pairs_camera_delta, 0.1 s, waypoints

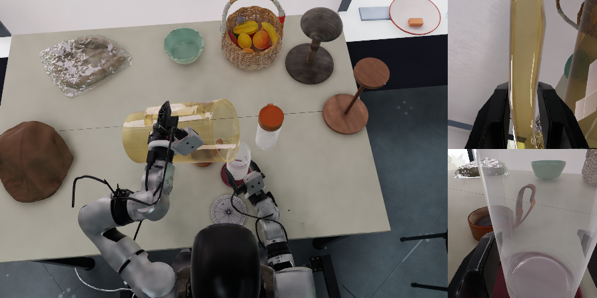R 39 46 1078, -49 -80 33, 87 -46 18, 63. L -120 -90 811, 8 -91 40, 43 39 81, 21. Camera 1077, -1 -36 -93

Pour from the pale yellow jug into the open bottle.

R: position x=+0 y=+0 z=-1 rotation rx=+0.1 ry=-0.6 rz=-0.5 grip=-41 | L: position x=-33 y=+11 z=+33 rotation rx=-0.9 ry=+14.4 rz=-5.3 grip=-21
